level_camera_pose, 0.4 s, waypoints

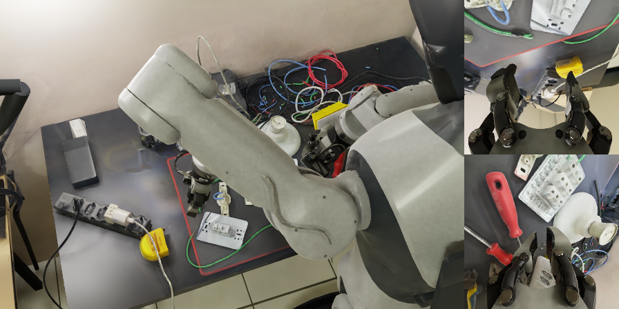R 201 1058 724, -47 88 10, -66 -42 62, 14. L -97 1019 571, -28 96 -2, -1 -3 -100, 68. Camera 1119, 0 82 57, 100 0 0
R550765431453588510434458562014 L476755393472596498499497400068

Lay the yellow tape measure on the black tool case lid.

R550761424470595496424479562024 L463759378471595491526499404078
